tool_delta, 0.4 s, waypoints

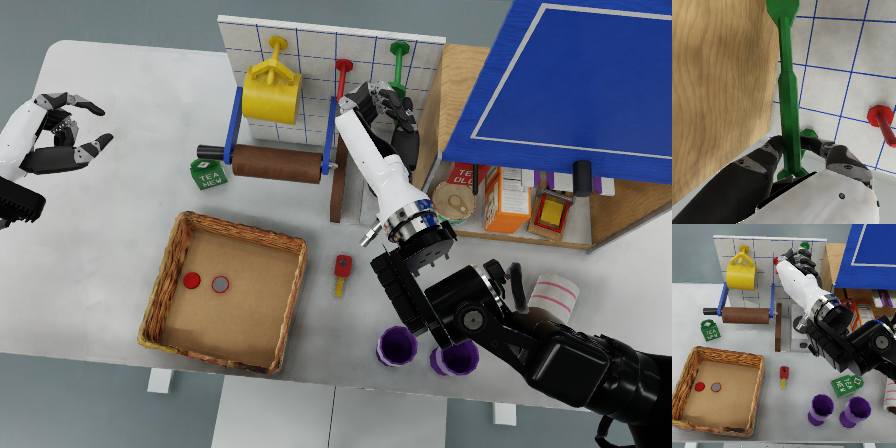R 87 511 330, 45 15 88, -89 14 43, 7, tips -3 153 190, -4 164 211, -19 118 166, -41 124 160, -62 131 156. L -294 586 335, 83 35 43, -30 -36 88, 25, tips 13 120 201, 14 165 216, 27 115 170, 49 119 164, 70 124 158. Camera 757, 1 95 32, 100 -1 0

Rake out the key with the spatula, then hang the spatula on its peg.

R497497500500500500493t500500500i500500500m500500500 L500500500500500500505t500500500i500499500m500500500
